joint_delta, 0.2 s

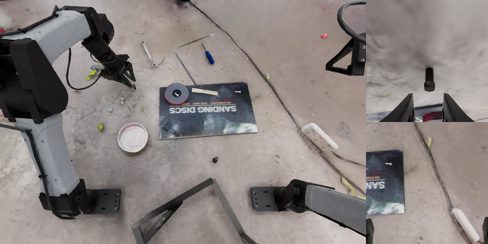R joints -12 78 98 -84 -6 -11, 279 -355 304, 45 1 -89, 1 -100 0, 98. L joints -5 136 115 -77 23 -71, 422 210 46, -16 -37 -91, 93 -38 -1, 28. Camera 55 13 567, 35 -1 -94, -1 -100 1

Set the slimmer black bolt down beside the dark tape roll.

L499504481528500498499
